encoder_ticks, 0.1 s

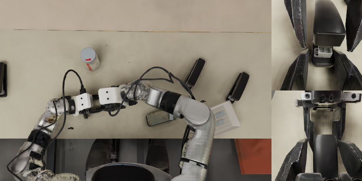R joints -87 -32 94 11 60 11 33, 242 77 36, -17 68 -71, 98 21 -2, 42. L joints -18 50 -28 9 -29 -6 -56, 242 83 9, 19 -88 -43, -98 -22 2, 29. Camera 153 -2 855, 16 -3 -99, 3 -100 3
1062,1685,3118,2170,2736,2169,2422,42,1847,2622,1735,2155,1713,1978,1410,29

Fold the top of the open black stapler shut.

1058,1683,3112,2164,2735,2167,2420,44,1847,2622,1735,2155,1713,1978,1410,0
